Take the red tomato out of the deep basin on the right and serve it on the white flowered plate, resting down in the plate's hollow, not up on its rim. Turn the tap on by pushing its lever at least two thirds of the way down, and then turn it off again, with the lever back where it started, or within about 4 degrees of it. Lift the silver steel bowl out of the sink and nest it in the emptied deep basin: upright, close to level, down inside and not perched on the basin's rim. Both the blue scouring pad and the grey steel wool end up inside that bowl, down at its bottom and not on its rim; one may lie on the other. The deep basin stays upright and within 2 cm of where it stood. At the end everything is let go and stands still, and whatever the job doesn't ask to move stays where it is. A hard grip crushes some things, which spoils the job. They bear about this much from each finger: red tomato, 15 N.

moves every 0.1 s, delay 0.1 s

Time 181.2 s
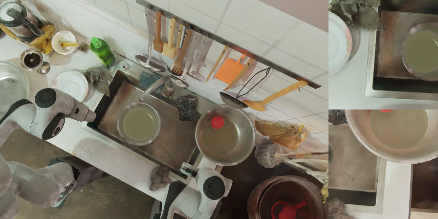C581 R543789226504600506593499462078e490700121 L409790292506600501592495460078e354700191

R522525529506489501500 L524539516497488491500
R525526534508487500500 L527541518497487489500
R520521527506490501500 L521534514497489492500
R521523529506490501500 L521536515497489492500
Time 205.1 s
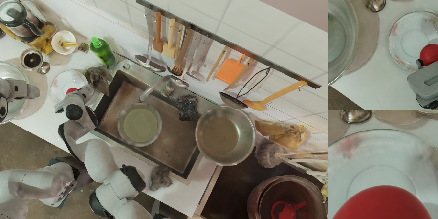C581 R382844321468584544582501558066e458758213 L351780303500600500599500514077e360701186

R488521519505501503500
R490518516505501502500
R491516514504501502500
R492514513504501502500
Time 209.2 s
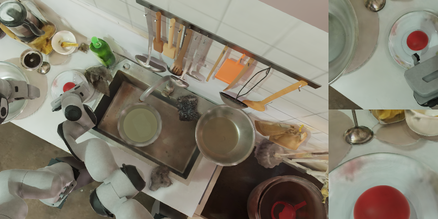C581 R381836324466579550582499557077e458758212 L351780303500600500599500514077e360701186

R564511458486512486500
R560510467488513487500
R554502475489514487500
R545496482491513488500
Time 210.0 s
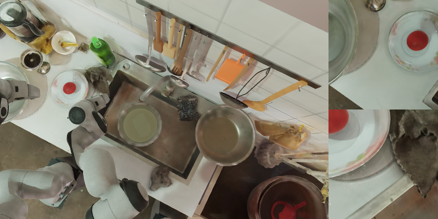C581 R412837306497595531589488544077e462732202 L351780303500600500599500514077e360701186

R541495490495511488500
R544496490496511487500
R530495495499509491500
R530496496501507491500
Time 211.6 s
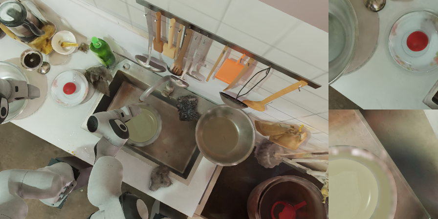C581 R461843292546586522579449534077e462724194 L351780303500600500599500514077e360701186

R529503509512497491500
R534505510514496489500
R524505512512497492500
R525506513512497491500
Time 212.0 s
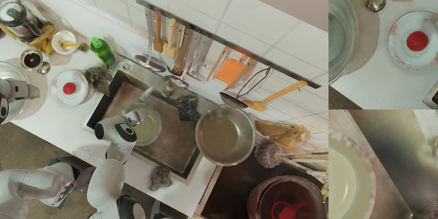C581 R473845289555579528572439533077e459724192 L351780303500600500599500514077e360701186

R526506514513496490500
R532506515514495488500
R523504516513495491500
R524505517513495491500
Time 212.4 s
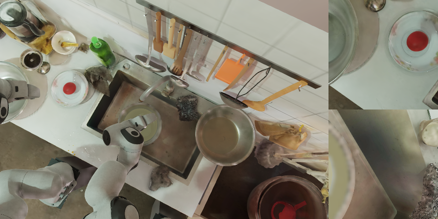C581 R485848286563571533564429531077e454727191 L351780303500600500599500514077e360701186

R525504517513494490500
R531504517514493488500
R522502518513494490500
R522503519513493489500
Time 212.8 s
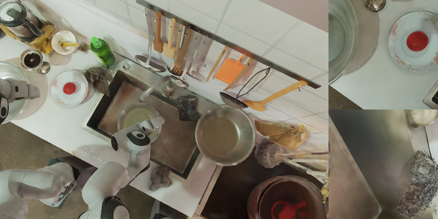C581 R497851284569562537555422529077e448735190 L351780303500600500599500514077e360701186

R523503520514492488500
R528503520514491487500
R519501522513492489500
R519502529513491488500
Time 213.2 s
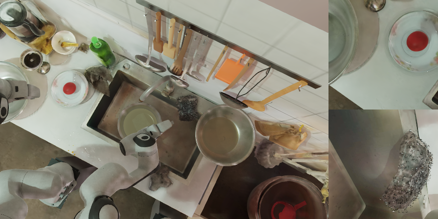C581 R509853281575552542545414526077e440746190 L351780303500600500599500514077e360701186

R519503535513490486500
R520503540514489486500
R510502540512489489500
R503503545511488490500
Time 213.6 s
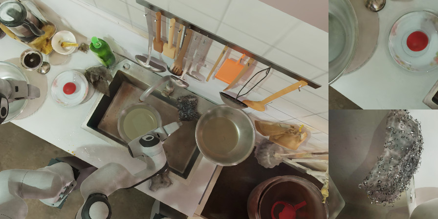C581 R521855281580539545533408521077e434762189 L351780303500600500599500514077e360701186

R496502548510488491500
R491501550509488492500
R489502548508488494500e504538506
R488502545507489495500e506529508
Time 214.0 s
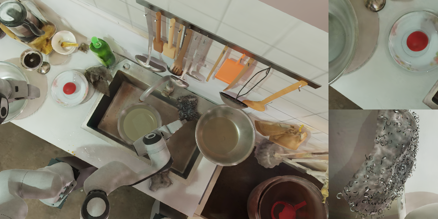C581 R527857286582529550524404517077e433775190 L351780303500600500599500514077e360701186

R489501542507491496500
R488500541507492497500
R487500539507492497500
R486501538507492497500e507513509
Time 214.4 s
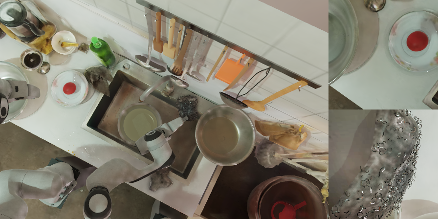C581 R529857290582525552519403516077e435778192 L351780303500600500599500514077e360701186

R486501537507492496500e508511510
R484502534506492498500
R482502531506493500500
R480502529505493501500
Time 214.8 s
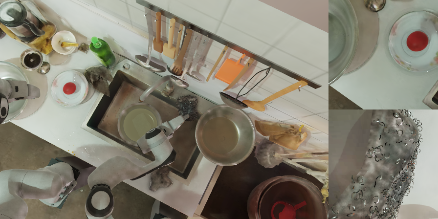C581 R531857292582521554515402515077e436779194 L351780303500600500599500514077e360701186

R479501527505494501500e502505503
R479501527505494501500e502505502
R479501526505494501500
R481501523504495501500
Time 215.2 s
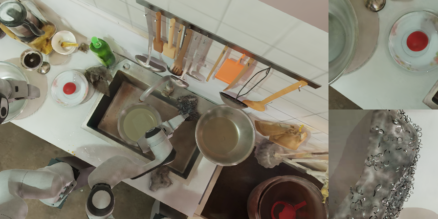C581 R530857294581520555515402514077e437780195 L351780303500600500599500514077e360701186

R486501517503496500500
R492501511502497500500
R498502505
hold
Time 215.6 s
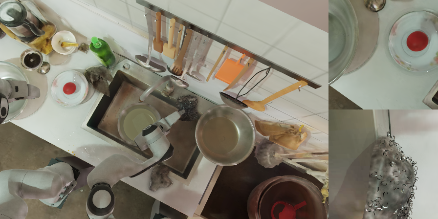C581 R526858299578519559516402511077e437780196 L351780303500600500599500514077e360701186

hold
hold
R499498500
R499497500
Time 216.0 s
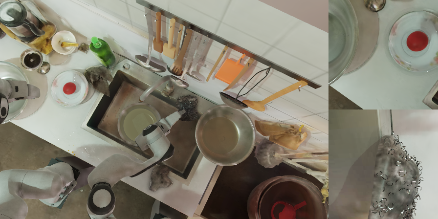C581 R526858299578519559515402511077e437782196 L351780303500600500599500514077e360701186

R498497500
R499498499
R498499499
R498500498
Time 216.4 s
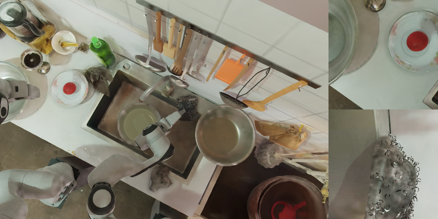C581 R526858300578518560515402511077e437782196 L351780303500600500599500514077e360701186

R498500498
R499500498
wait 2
R500499498
R501499498
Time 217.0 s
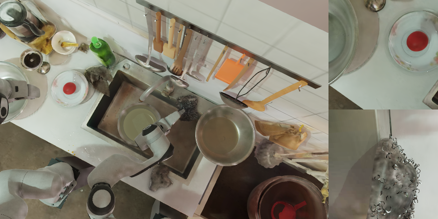C581 R526858300578519560515402511077e437782195 L351780303500600500599500514077e360701186

R501499498
hold
hold
hold
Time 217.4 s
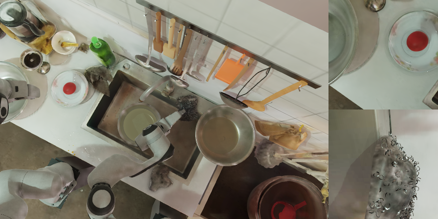C581 R526858299578519559515402511077e437781195 L351780303500600500599500514077e360701186

hold
R506499509
R512498518
R517499525499500500495e521493526
R519501529499500500495e526491531
R517504526499500500487
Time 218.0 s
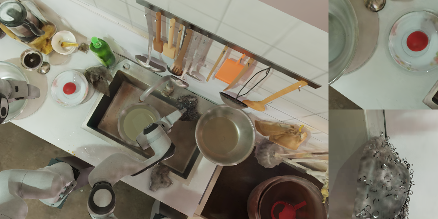C581 R528856302578518560515402511071e439781197 L351780303500600500599500514077e360701186

R511503521500501501494
R504503515501500501460
R499503510501500500460
R498503507500500500460e507490508
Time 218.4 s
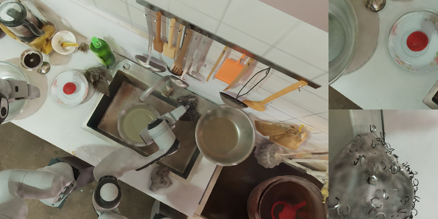C581 R533857306578520559516402512035e443780203 L351780303500600500599500514077e360701186

R498503505500500499476e507490507
R499503505500501500487
R499504504501501501488
R500503503500501501488
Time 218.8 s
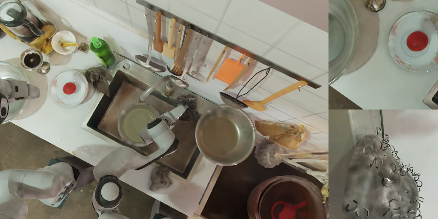C581 R532856307578519560515402512012e444779203 L351780303500600500599500514077e360701186

R493496491
R485490478
R478483467499501501490
R480483467e479474475
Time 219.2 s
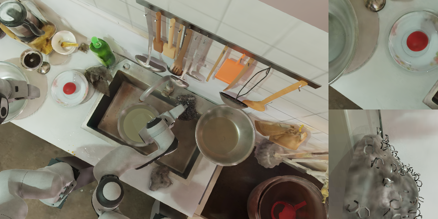C581 R530856307578520559516402512012e444775203 L351780303500600500599500514077e360701186

R473486465499506506490e487456479
R468490466498512511490
R477492473498511510490
R475493474496514513490
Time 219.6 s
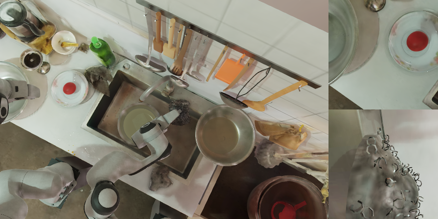C581 R521854300579525556523403512012e441766199 L351780303500600500599500514077e360701186

R475495474495516515490
R472499472494519518490
R468501472493520520490
R468502472493520521490
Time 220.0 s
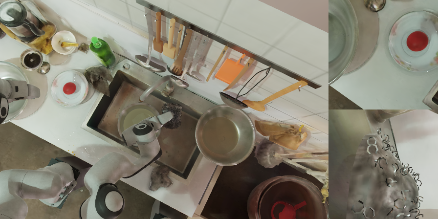C581 R511854296580539545539408510011e445752199 L351780303500600500599500514077e360701186

R468504472493520521490
R469509473492520521490
R470515474492520521490
R471522478492519520490
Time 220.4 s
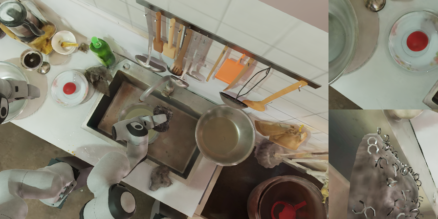C581 R498855291576558528559420505011e453739200 L351780303500600500599500514077e360701186

R472527482493519520490
R473531485493519519490
R474535486493519519490
R474537486492518518490
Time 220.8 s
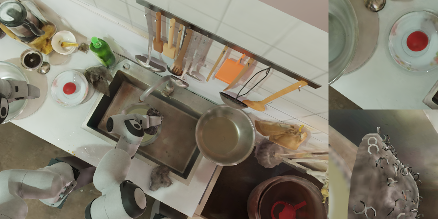C581 R487860288565575512576435497011e461735203 L351780303500600500599500514077e360701186

R473539486492518518490
R478546487493516516490
R483553488493514513490
R489559488494511509490
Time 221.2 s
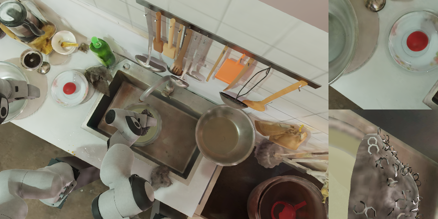C581 R476866287549587499586451486011e466736208 L351780303500600500599500514077e360701186

R497553488495508505490
R502553489496505501490
R505551490497503500490
R506549491497502500490
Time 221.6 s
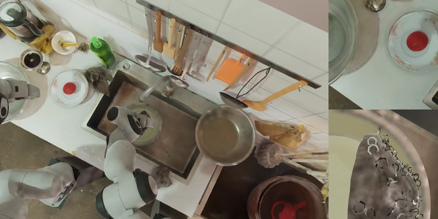C581 R473874286543590494588457482011e468741212 L351780303500600500599500514077e360701186

R506547491
R507544491
R507541491
R507539491
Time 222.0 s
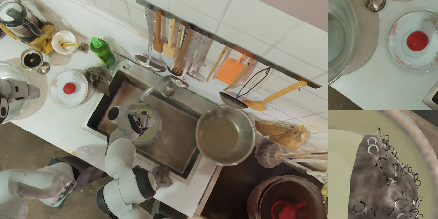C581 R473880286543590492588456483011e467746214 L351780303500600500599500514077e360701186

R507538490
R507537490
R507537490
R507535489
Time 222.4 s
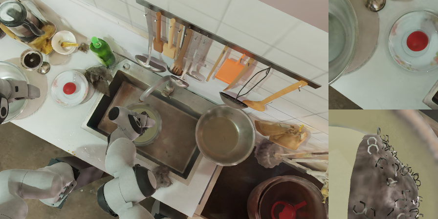C581 R473884287543590492588456483011e467748215 L351780303500600500599500514077e360701186

R507532489
R507529489
R507528489
R508527489
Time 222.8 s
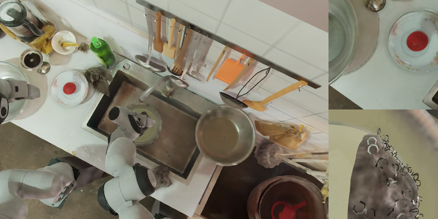C581 R472885287543590492588456483011e467750215 L351780303500600500599500514077e360701186

R508524490
R507518493
R505508497
R502500501
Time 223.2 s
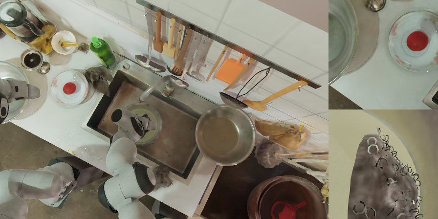C581 R474892284542590490588457482011e466754216 L351780303500600500599500514077e360701186

R499495502
R498494501
R498495499
R499497497
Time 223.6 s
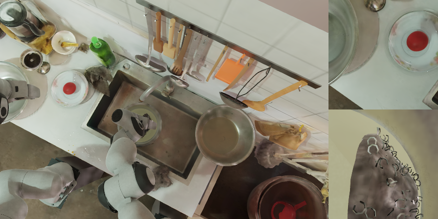C581 R474893285542590491588457481011e466755217 L351780303500600500599500514077e360701186

R500497497
R502497497
R502497497
R502497497
R501498497
R501498497
R500498497
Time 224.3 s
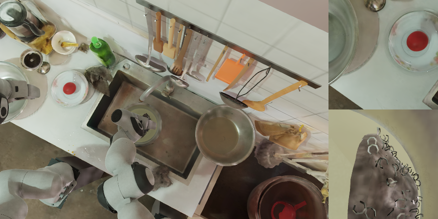C581 R474892285543590491588456482011e465755216 L351780303500600500599500514077e360701186

R500498498
R500498498
hold
hold
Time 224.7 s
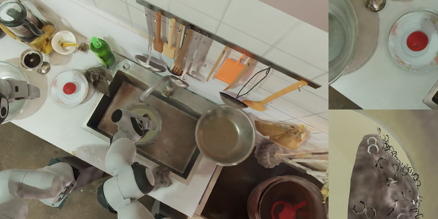C581 R475892284543590491588456482011e465754216 L351780303500600500599500514077e360701186

hold
hold
hold
R499501500500500500539
R499501500500500500539
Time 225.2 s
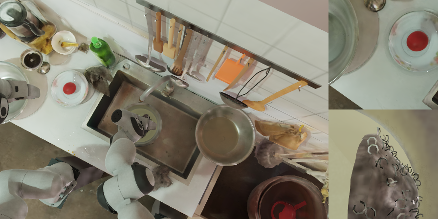C581 R474892284543590491588456482014e465754216 L351780303500600500599500514077e360701186

R500501501500500500533
R500501501500500500511
hold
hold
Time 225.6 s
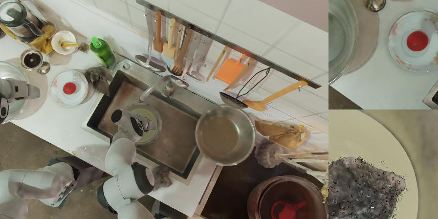C581 R474892284543590491588456482050e465754216 L351780303500600500599500514077e360701186

hold
hold
hold
R496478502500500500517
R492455503500500500517
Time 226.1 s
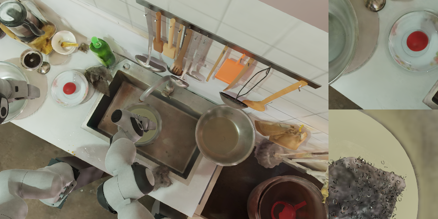C581 R474891284543590491588456482053e465753216 L351780303500600500599500514077e360701186

R493438505500496496509
R495428504499492493500
R503440502498487488500
R510457501498483485500
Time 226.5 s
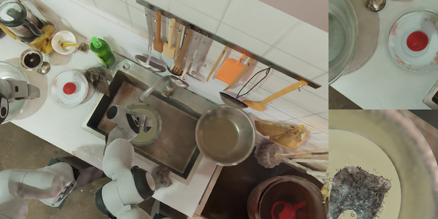C581 R472876287546588491587453485065e465745213 L351780303500600500599500514077e360701186

R515474501498481482500
R518484503498479481500
R518486505497479481500
R517486508497479481500
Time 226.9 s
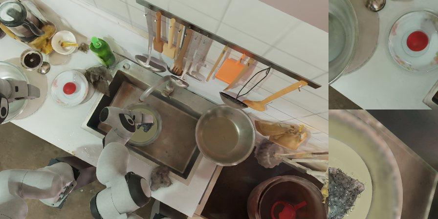C581 R475867288560580498580440502065e462740208 L351780303500600500599500514077e360701186

R516485510498479481500
R515485511498479480500
R515486511498478480500
R514486512498478480500
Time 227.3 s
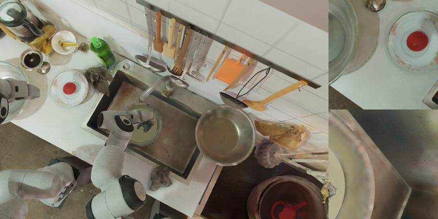C581 R480861290572568509566427519065e458740205 L351780303500600500599500514077e360701186

R514486512498478480500
R514485512498478480500
R513485512498478480500
R512484513498478481500
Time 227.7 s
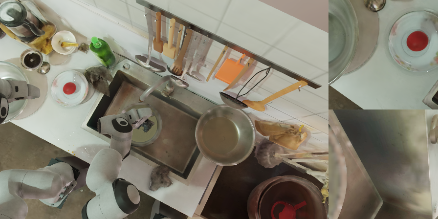C581 R484857293581554523546417533065e454741202 L351780303500600500599500514077e360701186

R511485513498478481500
R511485513497478482500
R510486513497477482500
R510487513497477483500
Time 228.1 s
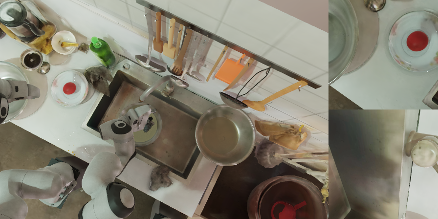C581 R488851296584539538522412542065e450742199 L351780303500600500599500514077e360701186

R509487513497477483500
R509487512497477483500
R508487512497477483500e485510489
R507488511498478484500e485511489
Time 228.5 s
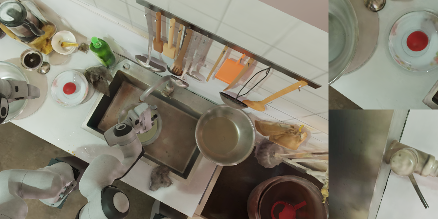C581 R492846300580525554495412548065e447743196 L351780303500600500599500514077e360701186

R507488511498478484500
R508487511498478484500
R514490519498480486500
R519493525498483489500
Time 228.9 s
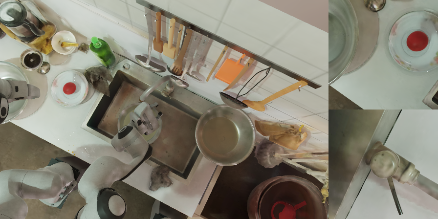C581 R496841303571513569470417547065e445745195 L351780303500600500599500514077e360701186

R516497524499487493500
R515501526499491496500
R511505527500494499500
R509507528500495500500
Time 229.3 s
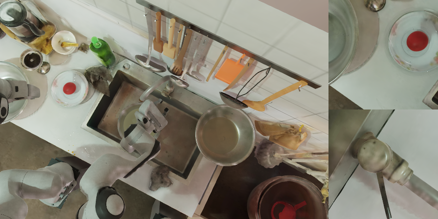C581 R502839308565508575458421545065e444748196 L351780303500600500599500514077e360701186

R505506523500496501500e505515513
R505506521500496501500e506513512
R503506519499496502500
R502507517499496502500
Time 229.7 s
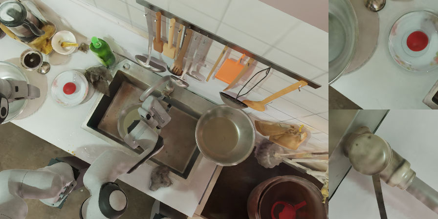C581 R506839313565507576457421544065e446751200 L351780303500600500599500514077e360701186

R501508516499497502500
R500509514499497502500
R500509514499497502500
R500509514499496502500
